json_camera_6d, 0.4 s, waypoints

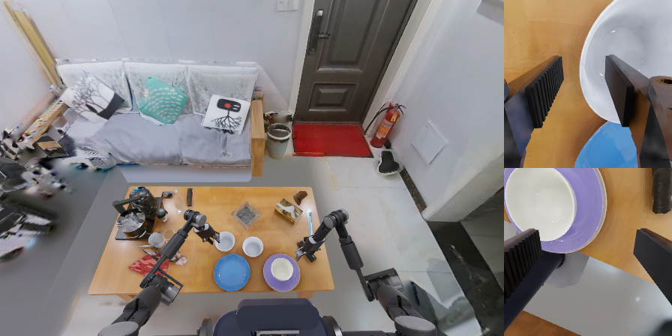R 268 464 1252, -19 70 68, 91 -13 39, 73. L -219 438 1429, 27 62 74, 96 -26 -13, 36. Camera 1423, 2 -67 -74
{"right": {"position": [0.268, 0.464, 1.252], "rotation": [-0.367, -0.697, 0.616, 0.910, -0.132, 0.392], "gripper": 0.073}, "left": {"position": [-0.219, 0.438, 1.429], "rotation": [-0.113, -0.742, 0.661, 0.955, -0.263, -0.133], "gripper": 0.036}}

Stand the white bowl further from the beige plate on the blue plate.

{"right": {"position": [0.268, 0.464, 1.252], "rotation": [-0.358, -0.705, 0.612, 0.912, -0.125, 0.390], "gripper": 0.075}, "left": {"position": [-0.217, 0.443, 1.433], "rotation": [-0.106, -0.738, 0.666, 0.955, -0.262, -0.138], "gripper": 0.000}}
